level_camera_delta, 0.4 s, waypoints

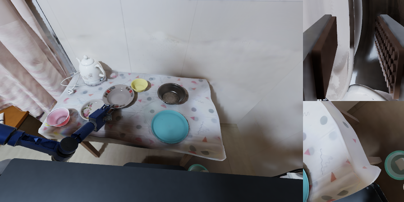R 521 276 195, -2 83 56, 74 39 -54, 75. L -241 637 459, 21 46 86, -12 89 -45, 24. Base. Head 4 51. Camera 671, 0 78 63, 100 0 0

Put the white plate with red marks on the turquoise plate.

R500500500 L504500508500500500476 B500500500
